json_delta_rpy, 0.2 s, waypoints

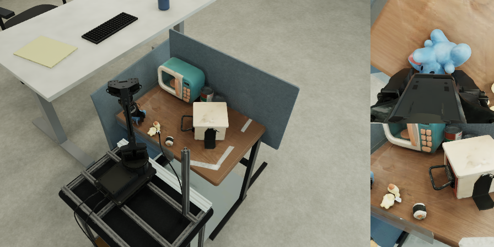R 187 211 21, 21 13 -97, 57 -82 1, 49. Camera -397 -598 1041, 51 45 -73, 65 -76 0

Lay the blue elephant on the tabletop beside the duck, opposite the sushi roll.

{"arm": {"position": {"x": -2.1, "y": -0.2, "z": -0.8}, "grip": 1.00}}
